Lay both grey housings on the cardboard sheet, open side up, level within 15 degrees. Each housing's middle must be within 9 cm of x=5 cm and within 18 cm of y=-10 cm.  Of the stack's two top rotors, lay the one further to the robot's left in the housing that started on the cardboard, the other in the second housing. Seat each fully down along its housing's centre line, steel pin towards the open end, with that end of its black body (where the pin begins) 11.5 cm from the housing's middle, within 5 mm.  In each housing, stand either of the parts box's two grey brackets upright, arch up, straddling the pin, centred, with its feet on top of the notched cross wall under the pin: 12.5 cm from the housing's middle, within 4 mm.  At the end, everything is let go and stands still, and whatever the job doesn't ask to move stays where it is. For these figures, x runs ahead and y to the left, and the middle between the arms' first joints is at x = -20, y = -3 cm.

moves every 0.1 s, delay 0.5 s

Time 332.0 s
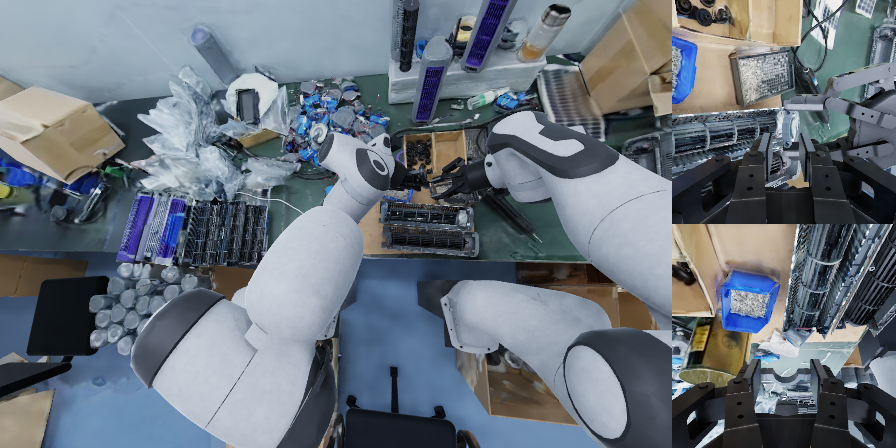C573 R541689320430571503497500400038e568568228 L533682321570571498571430499022e461571228

L511510504
L509507504
L507505504
L505503505
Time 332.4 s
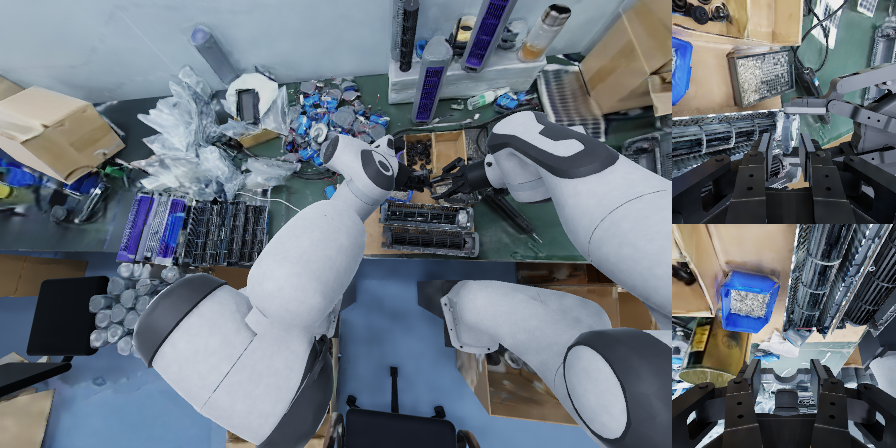C573 R541689320430571503497500400038e568568228 L535684320570571498571430499022e460570232

L504502505
L503502504
L503502504
L501502503
